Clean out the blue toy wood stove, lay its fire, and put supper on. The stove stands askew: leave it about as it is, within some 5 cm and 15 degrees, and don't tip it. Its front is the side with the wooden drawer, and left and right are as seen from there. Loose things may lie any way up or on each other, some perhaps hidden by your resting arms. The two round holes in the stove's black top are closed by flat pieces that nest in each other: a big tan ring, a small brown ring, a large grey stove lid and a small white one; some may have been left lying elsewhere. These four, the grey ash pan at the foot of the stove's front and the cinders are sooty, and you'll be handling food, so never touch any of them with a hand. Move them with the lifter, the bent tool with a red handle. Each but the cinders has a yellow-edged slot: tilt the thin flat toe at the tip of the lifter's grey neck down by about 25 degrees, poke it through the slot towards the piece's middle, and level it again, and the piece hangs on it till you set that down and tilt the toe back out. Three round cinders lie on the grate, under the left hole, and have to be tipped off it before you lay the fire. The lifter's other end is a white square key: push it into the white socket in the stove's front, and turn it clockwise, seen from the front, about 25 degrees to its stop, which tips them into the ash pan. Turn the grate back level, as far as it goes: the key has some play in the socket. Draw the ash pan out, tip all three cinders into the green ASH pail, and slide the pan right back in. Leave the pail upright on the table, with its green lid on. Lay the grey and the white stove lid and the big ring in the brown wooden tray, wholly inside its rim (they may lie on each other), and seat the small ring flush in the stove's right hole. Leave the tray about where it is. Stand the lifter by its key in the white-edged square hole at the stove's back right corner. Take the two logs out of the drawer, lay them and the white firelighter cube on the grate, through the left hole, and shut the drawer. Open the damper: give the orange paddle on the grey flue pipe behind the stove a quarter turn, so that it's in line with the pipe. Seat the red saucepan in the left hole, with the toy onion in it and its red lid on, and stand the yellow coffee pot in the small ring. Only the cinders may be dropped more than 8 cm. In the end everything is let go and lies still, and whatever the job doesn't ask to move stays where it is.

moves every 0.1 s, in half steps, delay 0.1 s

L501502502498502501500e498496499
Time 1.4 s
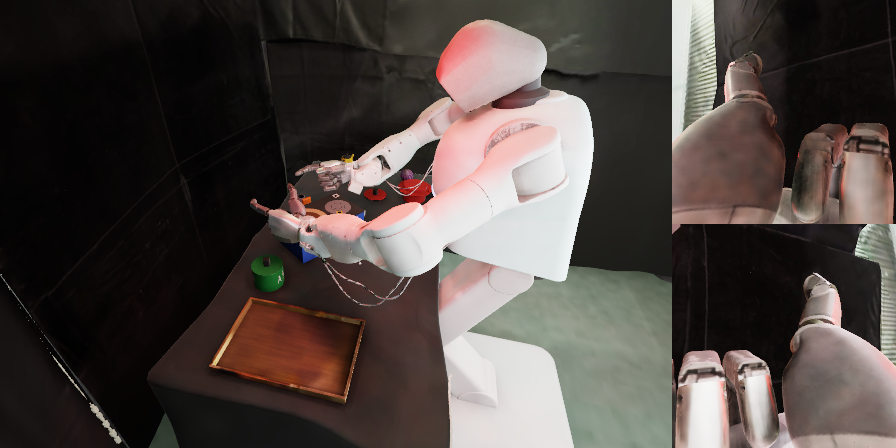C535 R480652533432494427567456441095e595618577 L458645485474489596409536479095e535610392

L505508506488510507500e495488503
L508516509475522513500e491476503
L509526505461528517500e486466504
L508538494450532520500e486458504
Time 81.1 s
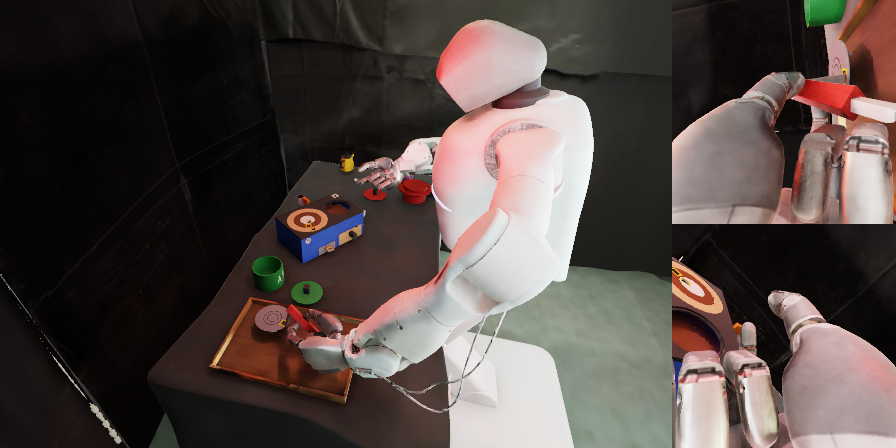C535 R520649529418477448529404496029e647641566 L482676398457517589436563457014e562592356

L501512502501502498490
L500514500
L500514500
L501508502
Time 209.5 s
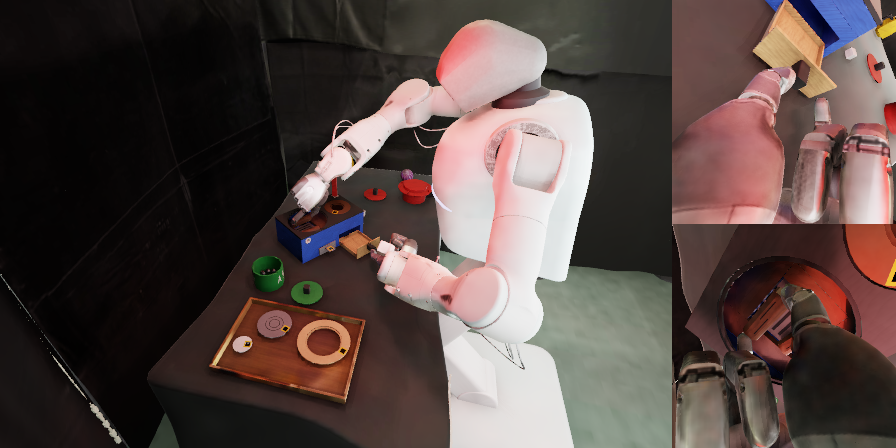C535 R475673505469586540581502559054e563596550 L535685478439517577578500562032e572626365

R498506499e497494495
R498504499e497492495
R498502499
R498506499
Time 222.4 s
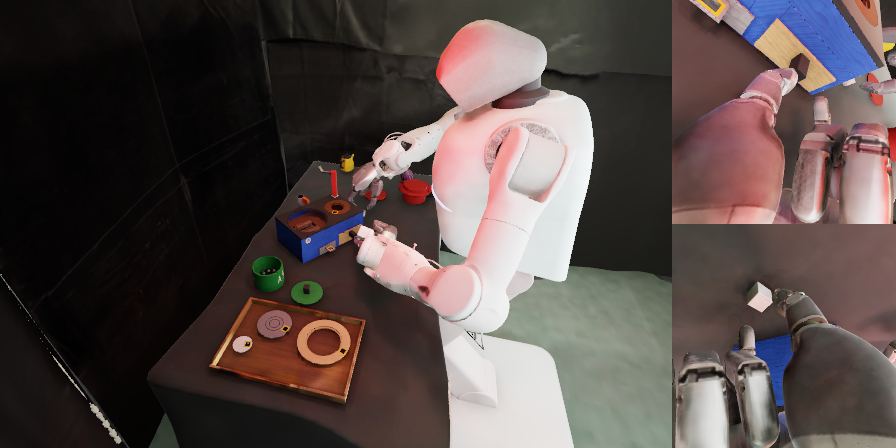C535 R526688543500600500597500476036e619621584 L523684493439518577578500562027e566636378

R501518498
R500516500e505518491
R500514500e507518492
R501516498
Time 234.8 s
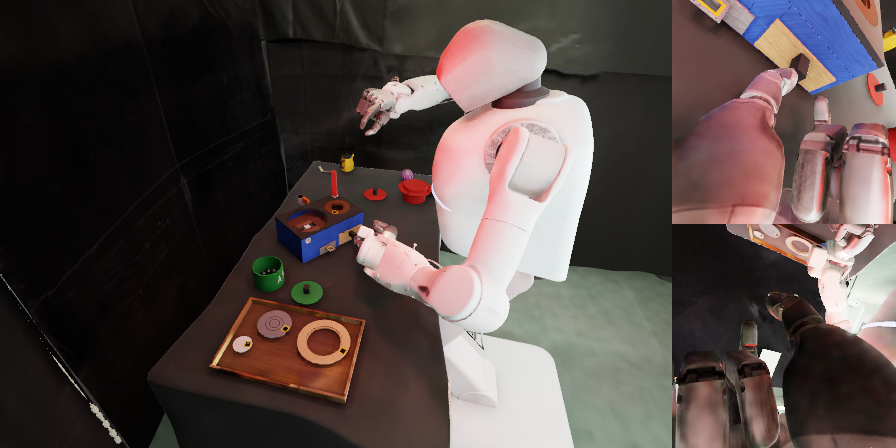C535 R525609531448561440547579539023e628588593 L523684493439518577578500562028e566636378

R508492500e511500499
hold
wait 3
R501510509495506496500e508502500
R510542535482520484500e532510497
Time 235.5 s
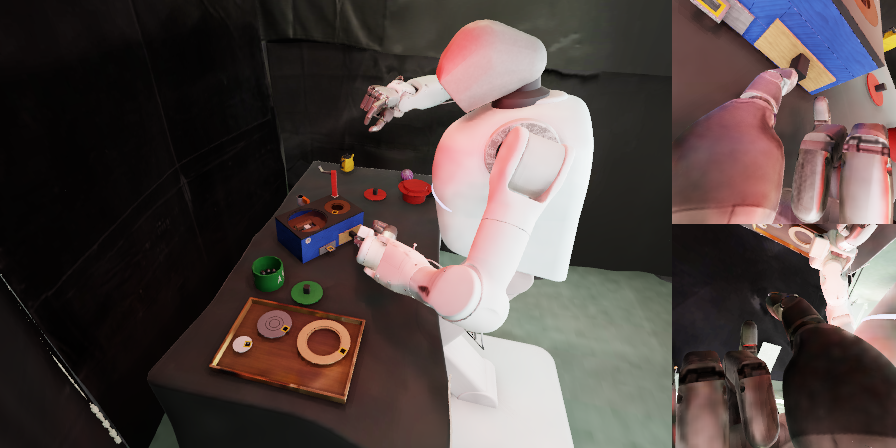C535 R527608531446558439546581536023e633588593 L523684493439518577578500562028e566636378

R524582566464540468500e563518492
R544622595451558454500e588516485
R577654618445574441500e609506473
R615676629445588435500e619492459
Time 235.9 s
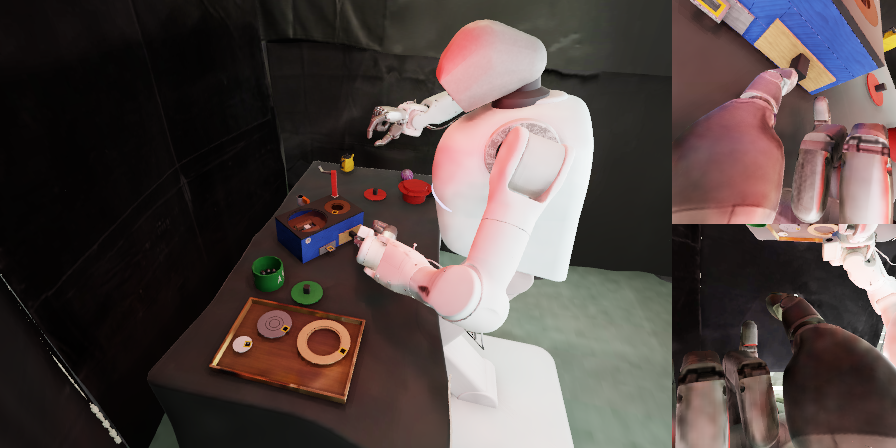C535 R535629548441556442573568490023e647591590 L523684493439518577578500562028e566636378

R656678627447596434500e616476448
R694670610451598433500e606460440
R715648584459592435500e589448435
R707612555469580444500e566446441
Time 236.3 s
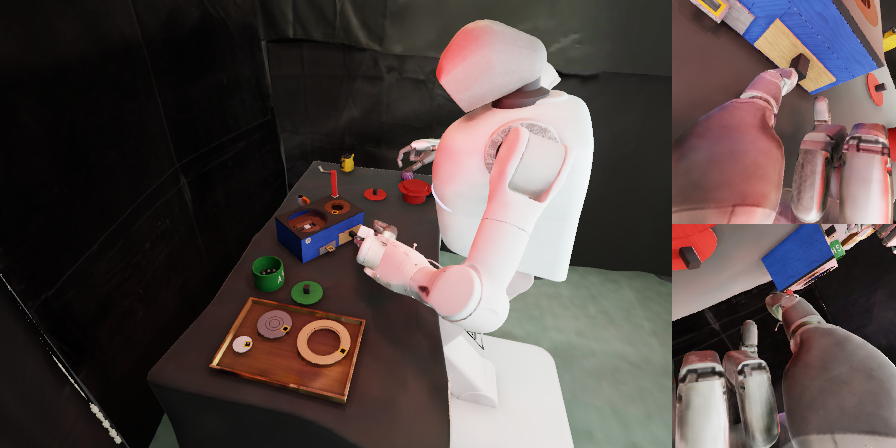C535 R571666573437569464559512420023e670585579 L523684493439518577578500562028e566636378

R673572530480562456500e546454451
R605536513489536474500e524470470
R539512503497514491500e507490490
R506502500
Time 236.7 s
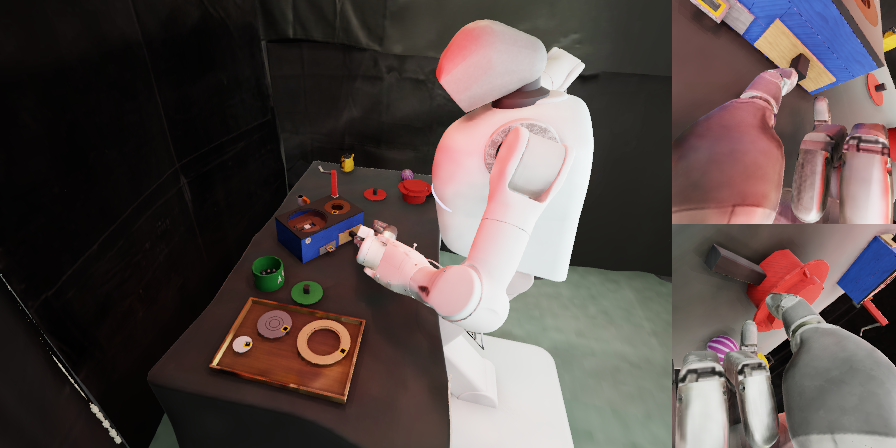C535 R601680579446581477524489404023e679577570 L523684493439518577578500562028e566636378

hold
hold
hold
R497510497500500500515
R493522496500500500515
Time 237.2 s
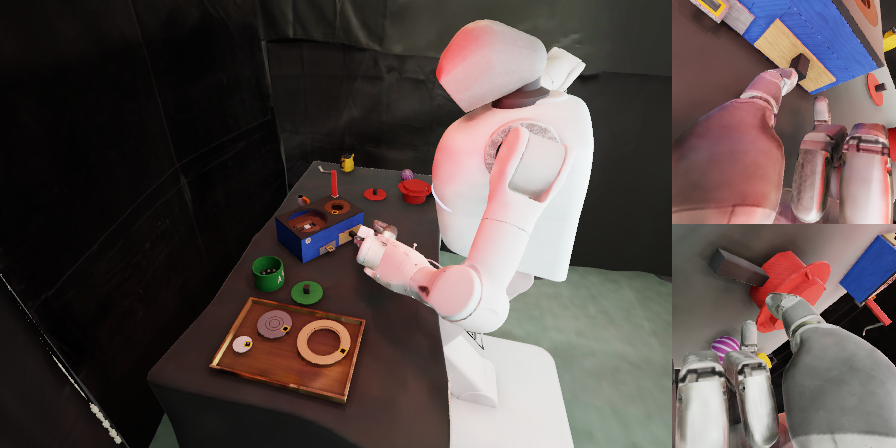C535 R601681579447581477523488403027e679577571 L523684493439518577578500562028e566636378

R489524495499498502507
R489524495
R489524495
R489524495
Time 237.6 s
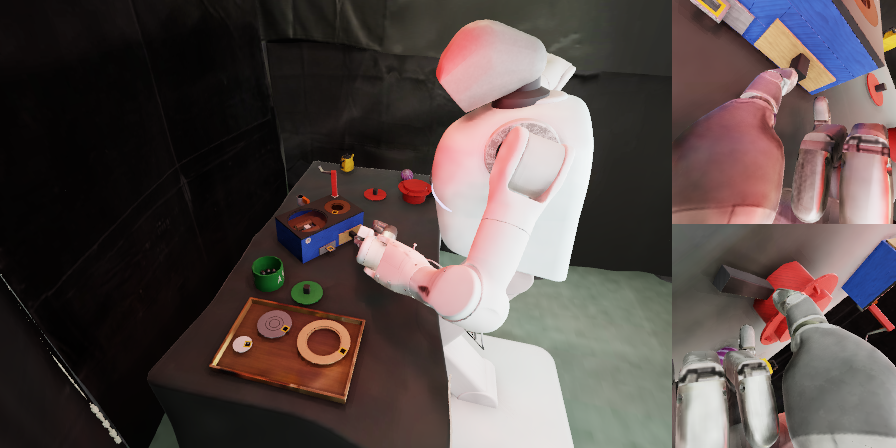C535 R599686578446581477524488404037e675582575 L523684493439518577578500562028e566636378

R491524495
R491522495
R493512496
R495508496e508514494
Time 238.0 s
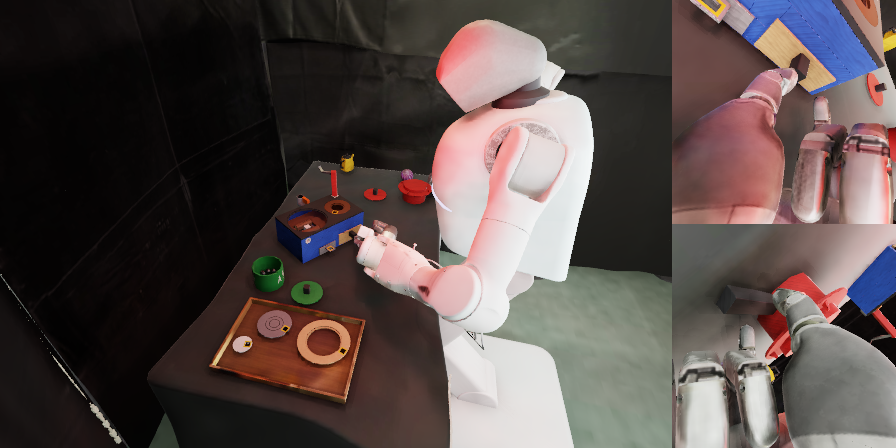C535 R598690577446581477524488404037e671586579 L523684493439518577578500562028e566636378

R496510499e511516491
R496508501
R497510497
R494510498
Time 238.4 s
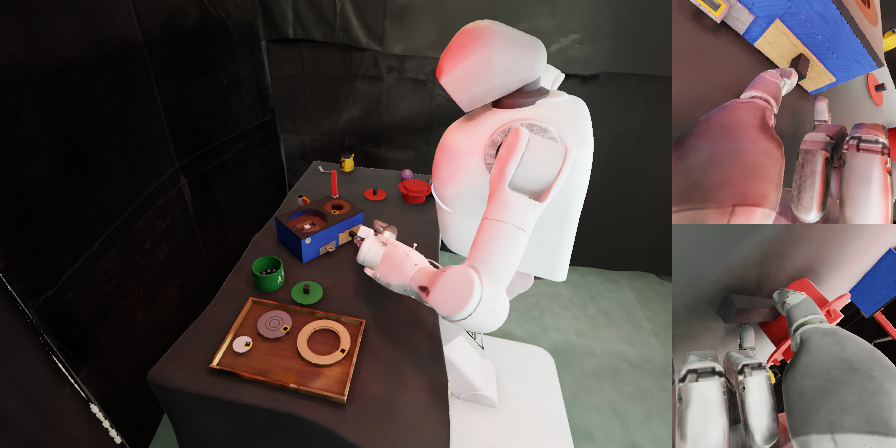C535 R597692576446581477524488404037e672588578 L523684493439518577578500562028e566636378

R494510498e509516492
R498506499500502500462e514512490
R499500502500502500462
R500500500500500500488
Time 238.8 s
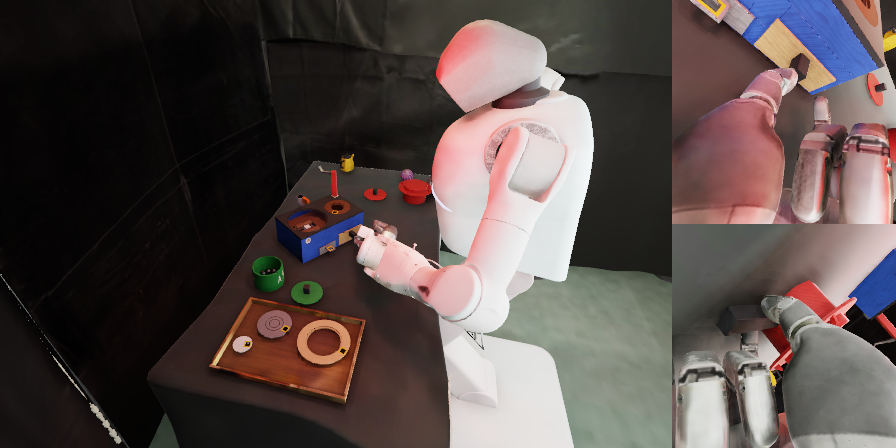C535 R596694576446581477524488404015e672591578 L523684493439518577578500562028e566636378

R501500498500500500488
R500500500500500500488
R500492500
R500484500
R500484500
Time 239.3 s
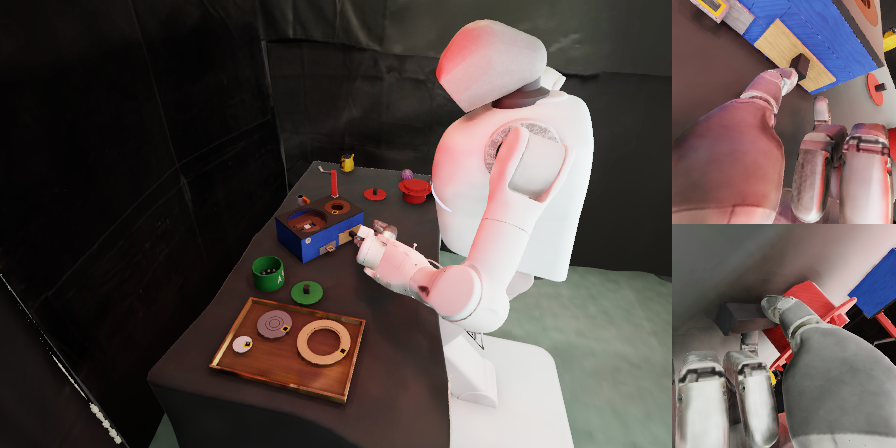C535 R596693576446581477524489404015e673590577 L523684493439518577578500562028e566636378

R500484500
R501484498e520490483
R502484499e517490484
R499482502
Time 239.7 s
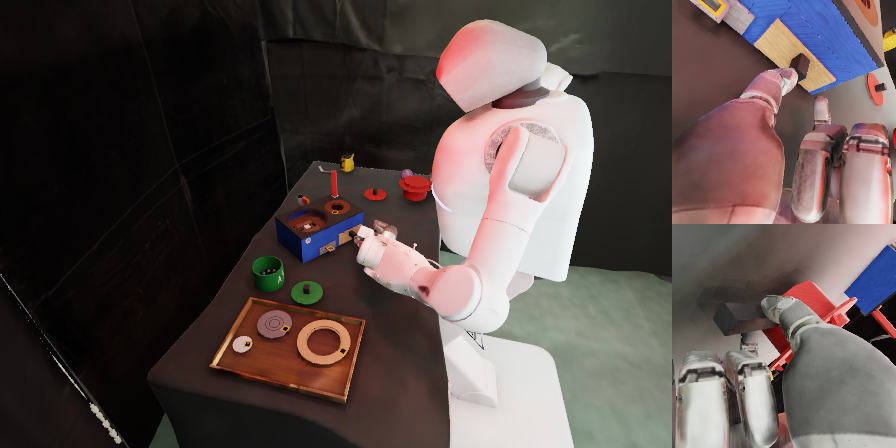C535 R596689576446581477524488404015e676588575 L523684493439518577578500562028e566636378

R500484500
R502492501
R502498501
hold
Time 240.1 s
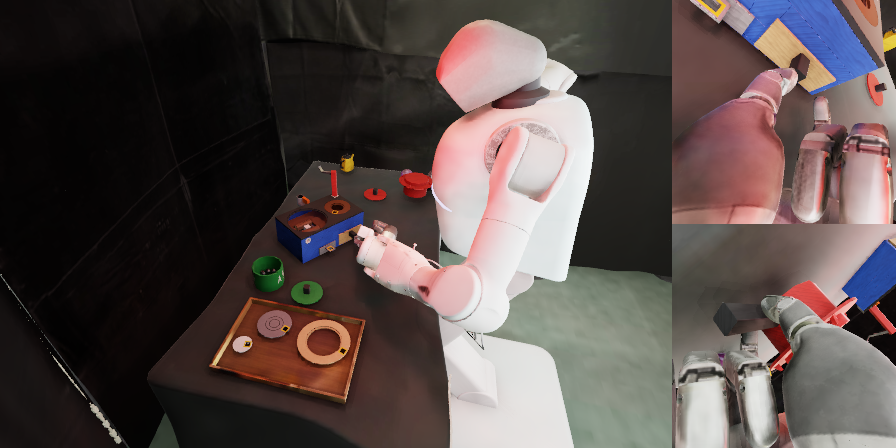C535 R596687576446581477523488403015e677586573 L523684493439518577578500562028e566636378

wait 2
R489498496498496501490e494500506
R457494491493486502490e474502523
R417486479488472507490e449506543
R379474457479460513490e424512556
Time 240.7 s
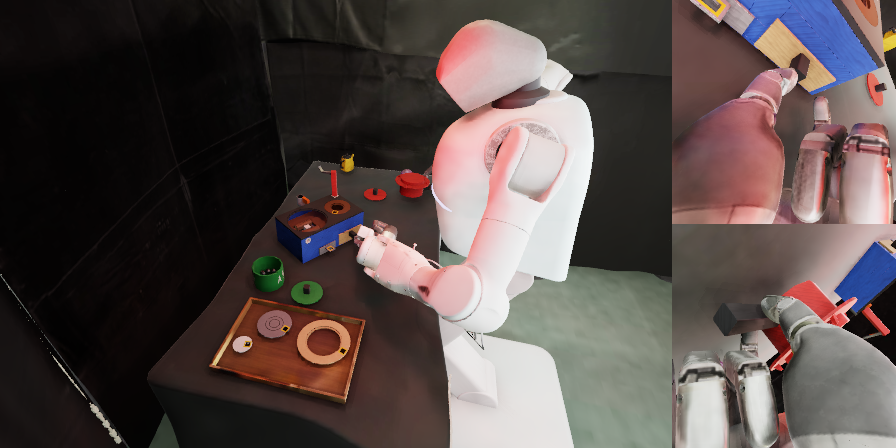C535 R589685575447579470531485406015e673586577 L523684493439518577578500562028e566636378

R351460427471454518490e404520561
R336438393461450524490e391528557
R338414365454448526490e384534544
R356394347449450528490e386538532
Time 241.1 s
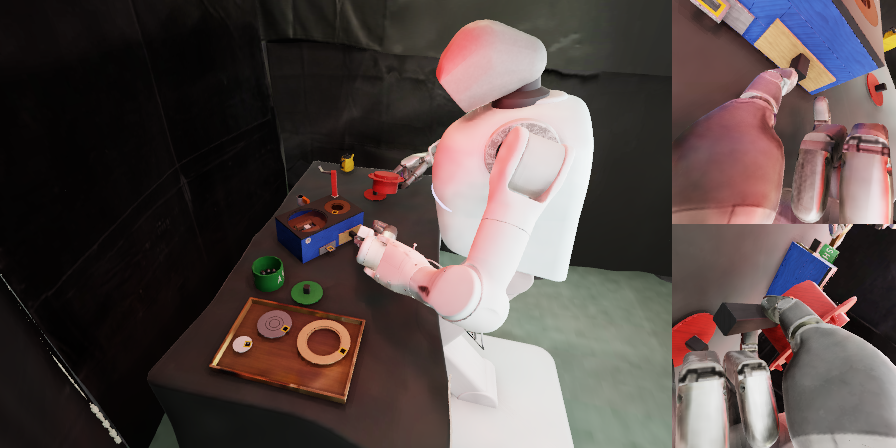C535 R556673557453558434564472429015e653591588 L523684493439518577578500562028e566636378

R382382347445456529490e392542519
R409380366450464527490e408538507
R442400396461472519490e431530500
R470438441476484511490e461518498
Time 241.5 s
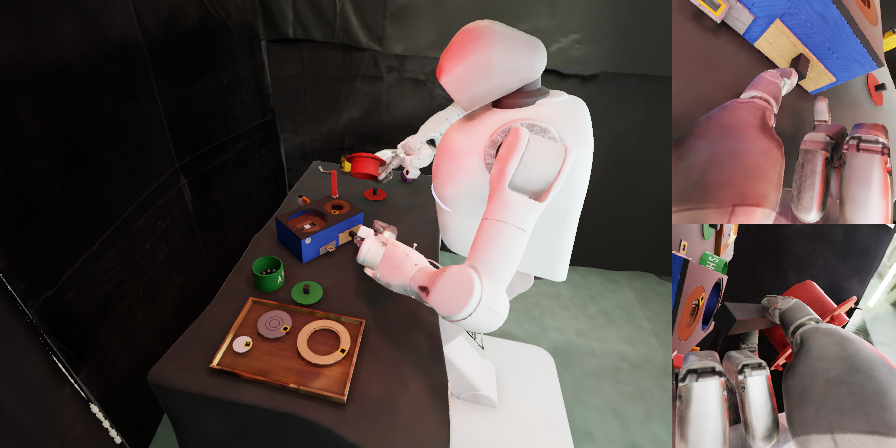C535 R533649527470519407588467465015e632598592 L523684493439518577578500562028e566636378

R491478481491494503490e486508498
hold
hold
hold
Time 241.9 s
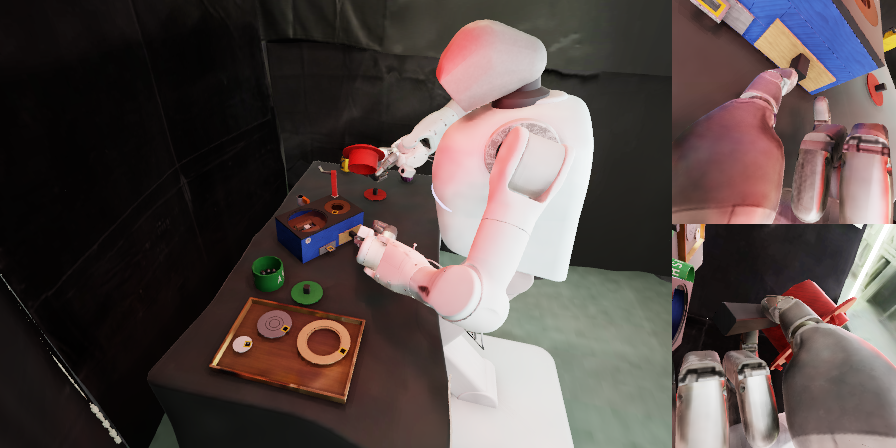C535 R530643522474511404590467472015e628600592 L523684493439518577578500562028e566636378

hold
L495488503500502508500e495496496
L481452507499506531500e482480490
L469406512496510560500e467462484
L467368513495512578500e461448478
L476344511499512585500e460438473
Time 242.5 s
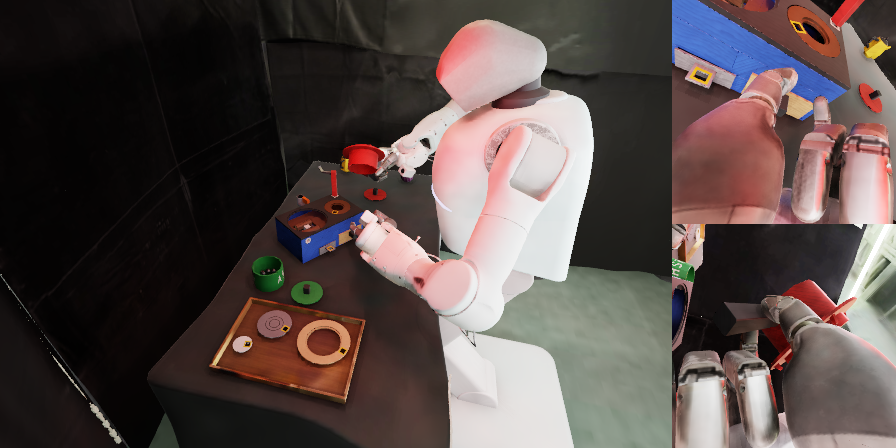C535 R530643522474511404590467472015e628600592 L519669495441499580577527557028e561630376

L495336511505510585500e466436473
L511346505510510578500e476440476
L520376502509508561500e486452479
L515424500506504535500e491470487
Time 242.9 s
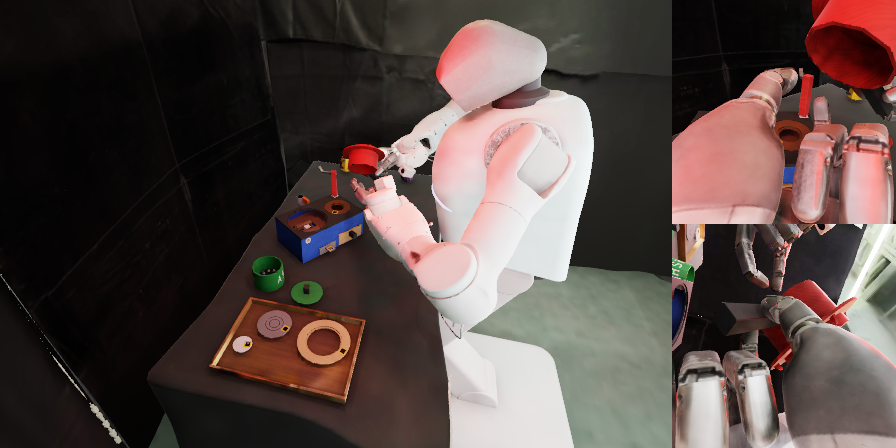C535 R530643522474511404590467472015e628600592 L519636497459464584552566554028e555618371

L504472499502502513500e497488495
L500496500
hold
hold
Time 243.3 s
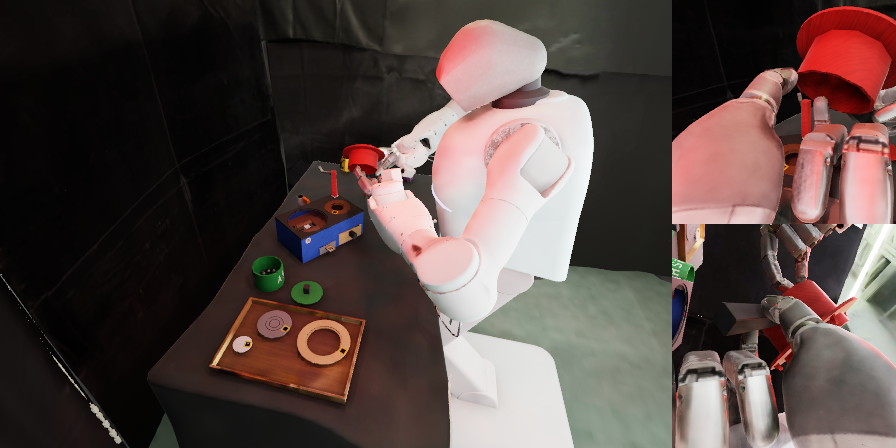C535 R530643522474511404590467472015e628600592 L520630497464458583546570555028e554615369

hold
L498496508500500500495
L496494513501500498495
L495494509
L495494509
L495494511
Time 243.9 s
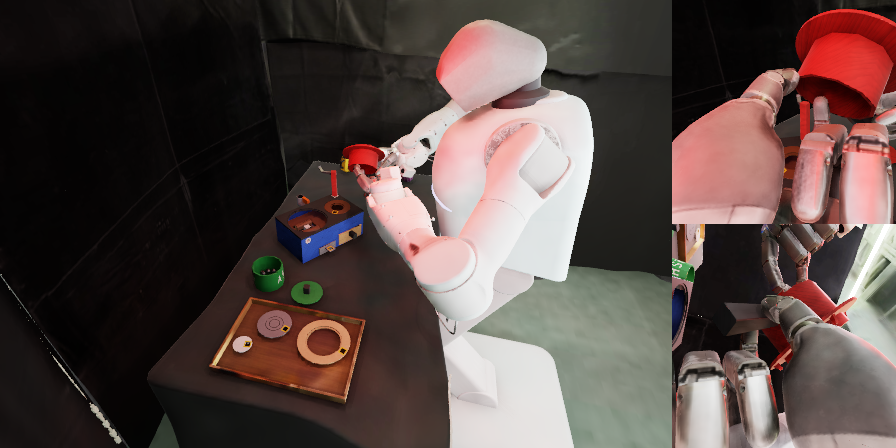C535 R530643522474511404590467472015e628600592 L519629499464458583546570555025e553616371

L495496509
L495496509
L495494509
L495494509
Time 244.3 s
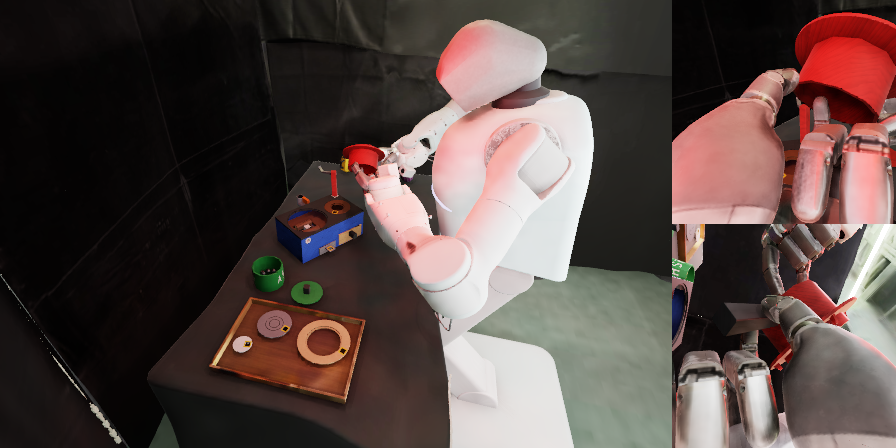C535 R530643522474511404590467472015e628600592 L518628501464458583546570555025e552617373

L496496507501502498500
L496496507
L496496507
L498496506
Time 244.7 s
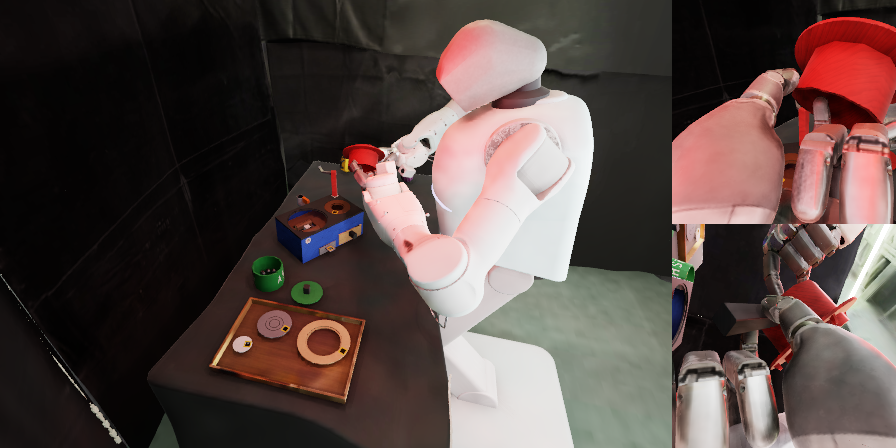C535 R530643522474511404590467472015e628600592 L517627503464459584547569555025e551618374

L498496506
L496496505
L496496505
L496496507
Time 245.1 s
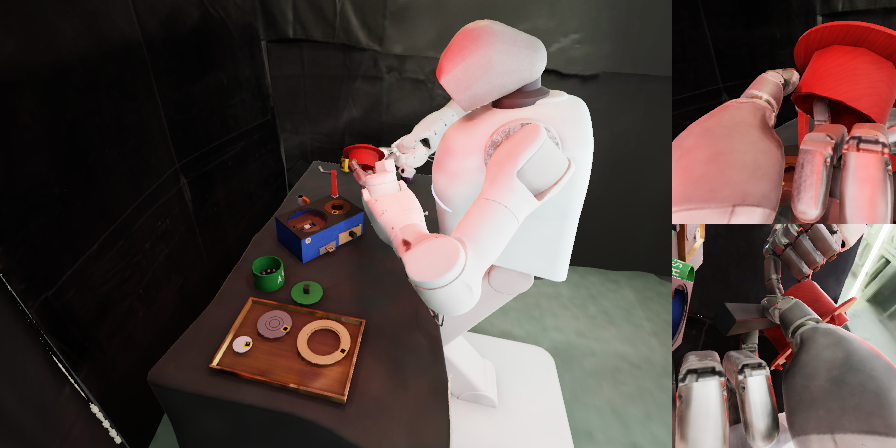C535 R530643522474511404590467472015e628600592 L517627504464458584547569555025e550618375

L496496505
L498496506
L498496508
L496496507
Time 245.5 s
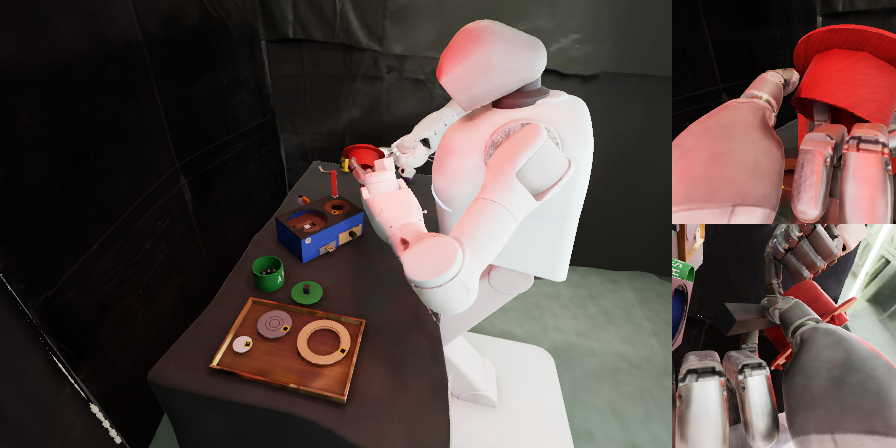C535 R530643522474511404590467472015e628600592 L517626506464459584547569555025e549619376

L496496505
L499498502500500500476
L500498500500500500476
hold
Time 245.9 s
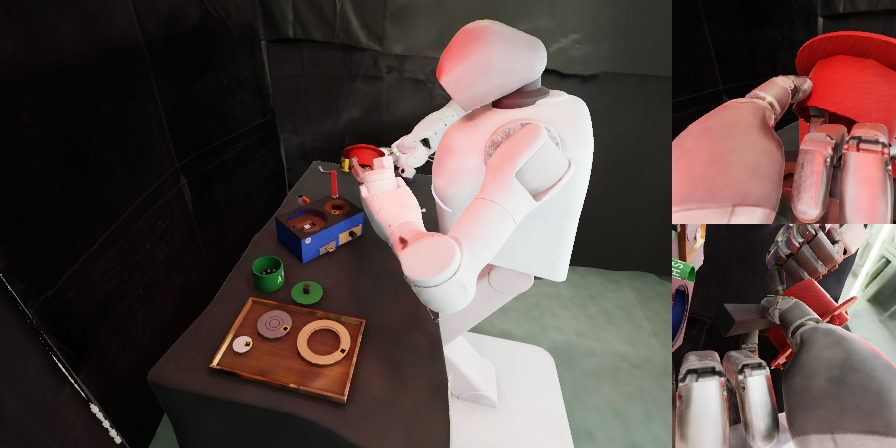C535 R530644522474511404590467472015e628600592 L516625506464458583547569555001e549619377

hold
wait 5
R498500499500500500524
R498500499500500500524
R500500500500500500516
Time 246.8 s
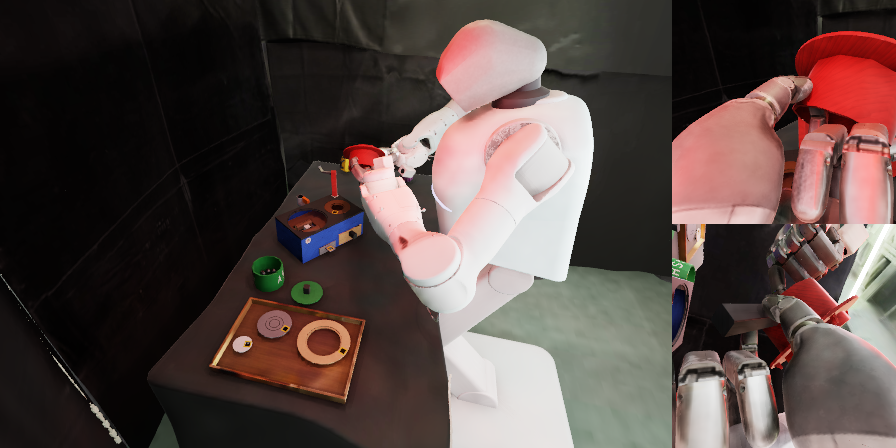C535 R530643522474511404590467472024e628600592 L516625506464459584547569554001e549619377

hold
hold
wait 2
R503500505
R503500509
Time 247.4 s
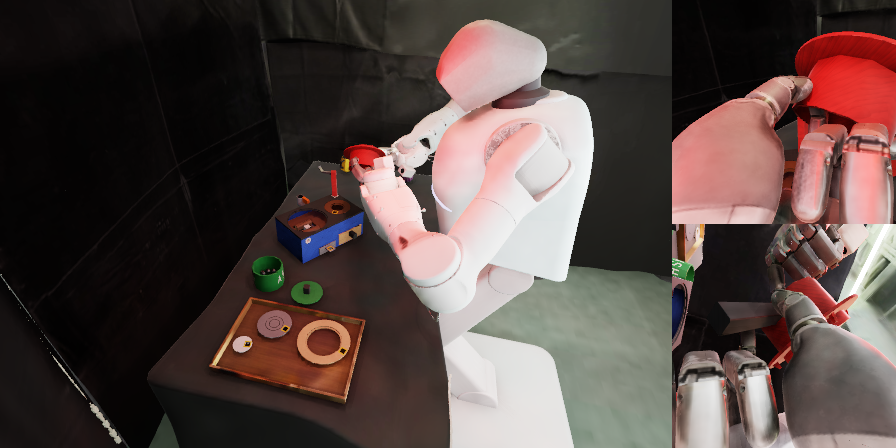C535 R530643522474511404590467472033e628600592 L516625506464459584547569554001e549619377

R505500512
R505498512
R503498511
R503500511
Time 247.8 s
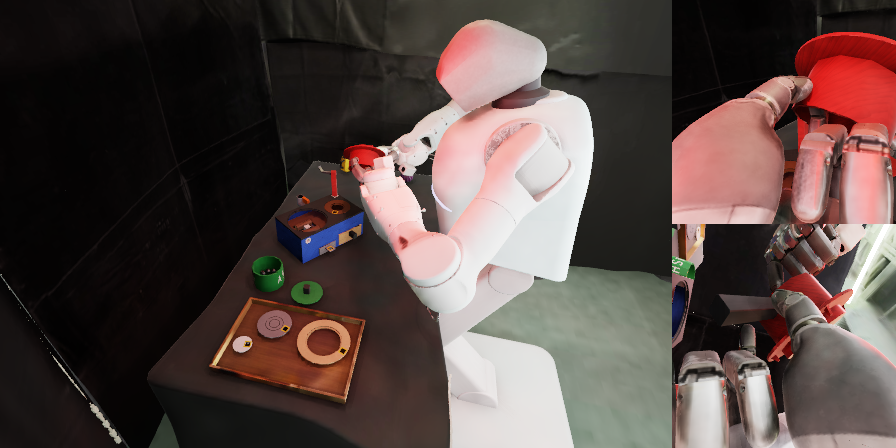C535 R531643524474511404590467472033e629600592 L516625506464459584547569554001e549619377

R502500507
R502500507
R503500509
R503498509
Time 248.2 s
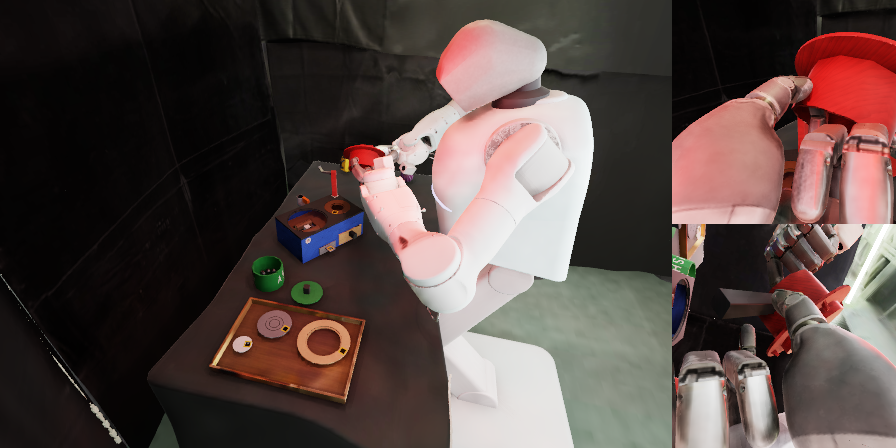C535 R532643526474511404590467472033e630599592 L516625506464459584547569554001e549619377

R502498507
R502500507
R502500507
R503500505
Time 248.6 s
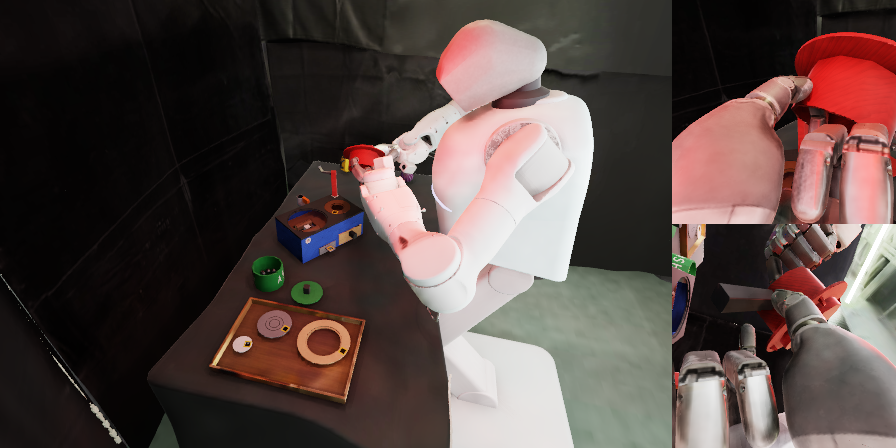C535 R532643528474511404590467472033e632599592 L516625506464459584547569554001e549619377

R503500505
R502498507
R502498507
R502500507
